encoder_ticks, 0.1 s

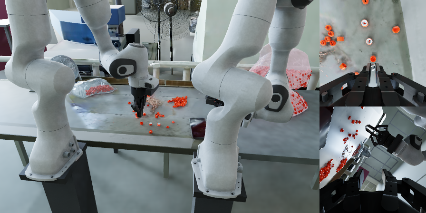R joints -37 22 -10 -154 59 85 12, 273 -289 149, 27 96 0, -55 15 82, 36. L joints -17 5 -27 -159 11 163 4, 263 31 63, 2 1 -100, -97 24 -1, 9. Camera -701 -175 666, 86 10 -50, 12 -99 0
1628,2300,1938,292,2724,3011,2183,36,1851,2104,1737,239,2175,3907,2088,9

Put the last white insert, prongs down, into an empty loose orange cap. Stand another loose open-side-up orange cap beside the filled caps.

1629,2300,1938,292,2724,3011,2183,36,1825,2168,1781,258,2253,3938,2044,0
